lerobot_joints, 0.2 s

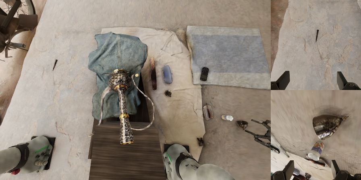R joints -72 25 -7 -118 37 106 -11, 224 -888 95, 43 54 -72, -89 15 -42, 72. L joints 4 -63 5 -162 1 126 7, 353 525 390, 47 0 -88, 1 -100 1, 88. Camera 298 -197 685, 20 3 -98, 5 -100 -2
{"right_j1.pos": -71.8, "right_j2.pos": 24.9, "right_j3.pos": -7.2, "right_j4.pos": -118.5, "right_j5.pos": 36.8, "right_j6.pos": 106.3, "right_j7.pos": -10.5, "right_grip.pos": 82, "left_j1.pos": 4.4, "left_j2.pos": -63.4, "left_j3.pos": 4.9, "left_j4.pos": -161.8, "left_j5.pos": 1.0, "left_j6.pos": 125.9, "left_j7.pos": 6.7, "left_grip.pos": 100}

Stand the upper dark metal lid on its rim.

{"right_j1.pos": -73.6, "right_j2.pos": 24.5, "right_j3.pos": -8.4, "right_j4.pos": -120.3, "right_j5.pos": 43.7, "right_j6.pos": 107.1, "right_j7.pos": -3.2, "right_grip.pos": 82, "left_j1.pos": 4.4, "left_j2.pos": -63.4, "left_j3.pos": 4.9, "left_j4.pos": -161.8, "left_j5.pos": 1.0, "left_j6.pos": 125.9, "left_j7.pos": 6.7, "left_grip.pos": 100}
